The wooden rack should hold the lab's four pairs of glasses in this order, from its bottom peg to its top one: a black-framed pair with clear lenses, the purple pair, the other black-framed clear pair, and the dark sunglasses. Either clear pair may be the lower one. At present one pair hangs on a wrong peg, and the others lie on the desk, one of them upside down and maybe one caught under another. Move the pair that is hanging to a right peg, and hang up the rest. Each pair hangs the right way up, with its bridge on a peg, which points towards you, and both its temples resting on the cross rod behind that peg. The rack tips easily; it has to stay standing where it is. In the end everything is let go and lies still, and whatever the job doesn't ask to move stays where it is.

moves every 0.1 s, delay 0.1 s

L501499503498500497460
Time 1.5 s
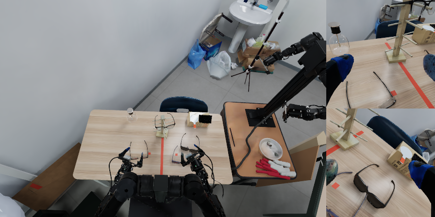C559 R547783343470527592580454539093e574757244 L461783340535506594594496465092e432757244

L501498506497499495460
L504496513495499490460
L506494519493499486464
L507491522492499484476
L508489523492499484489
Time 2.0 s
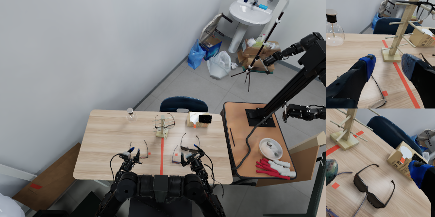C559 R547783343470527592580454539093e574757244 L463784345533513593592474471026e432761248

L508489523493499484500
L508489524493498484500
L507490524492498484500
L507489523492499483500
L507489523493498483500
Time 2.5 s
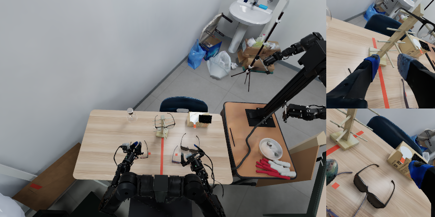C559 R547783343470527592580454539093e574757244 L467782355536521591581444481024e433768257

L507489524493498483500
L507491524492498483500
L506490524492498483500
L506490524492498483500e525520527
L506490524492498483500e530520528
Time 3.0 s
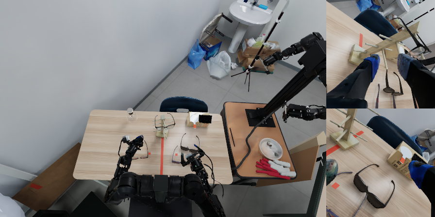C559 R547783343470527592580454539093e574757244 L472780365540528587563422496024e438775269

L505489525492496481500
L506489525492496481500
L506490524492497482500
L507490523492498482500e527507532
L506490523491498483500e531505532
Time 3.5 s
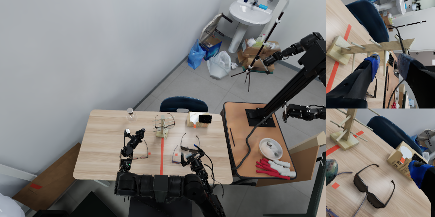C559 R547783343470527592580454539093e574757244 L476778375545532584538409514024e448780281

L506489523492497483500
L505490516496498488500
L506493510498499493500
L508497507498499495500e521500510
L509498506499500496500e524500509
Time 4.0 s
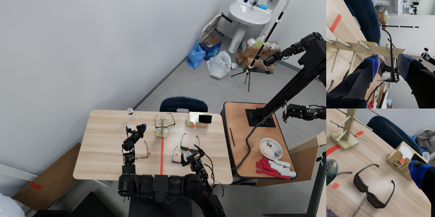C559 R547783343470527592580454539093e574757244 L478776381547533582523406525024e457781290

L509497506499500494500
L508497505499499495500
L506498505499499497500
L507499505499499497500
L504499504
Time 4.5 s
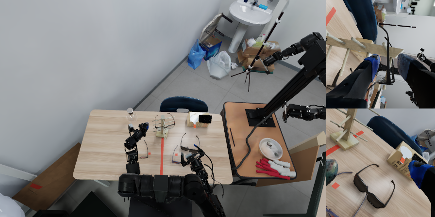C559 R547783343470527592580454539093e574757244 L482775383548532582516405527024e463781292

L503499502
Le506499502
hold
hold
hold
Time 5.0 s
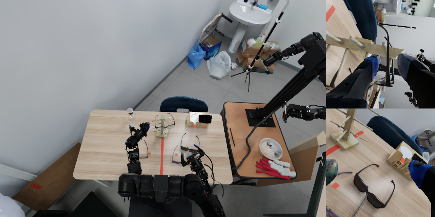C559 R547783343470527592580454539093e574757244 L483776384549532581516405528024e465780293

hold
hold
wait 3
L505500500
L509501501500501499500
L517502501
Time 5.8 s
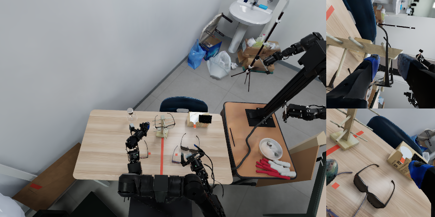C559 R547783343470527592580454539093e574757244 L484775384549531582514405527024e467780293

L522503502
L524503502
L522503501
L515502501
L510501500e498500499
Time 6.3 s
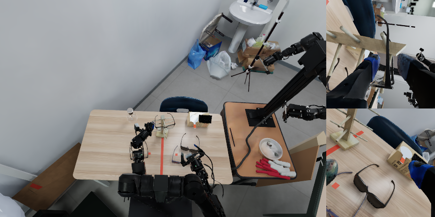C559 R547783343470527592580454539093e574757244 L493776385549531581514405527024e471780293

L503502500e495501499
L502502499
L498503499499500501476
L498503499499500500476
L498503499499499501488
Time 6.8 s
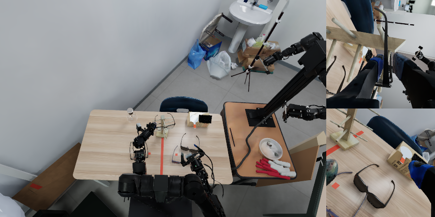C559 R547783343470527592580454539093e574757244 L495776385550530581513405527004e471780293

L498503500
L499500500
L498498500
L498494499501500501496
L499491498502500501496
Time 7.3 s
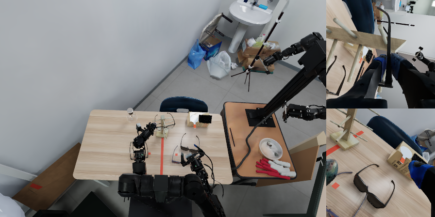C559 R547783343470527592580454539093e574757244 L495776385550531581513405528004e471780292

L501487495506500502496
L503485491509500502496
L505488485510500502496
L505491481511500503496e494506476
R501504500499502501460 L507494476512501503496e491506470
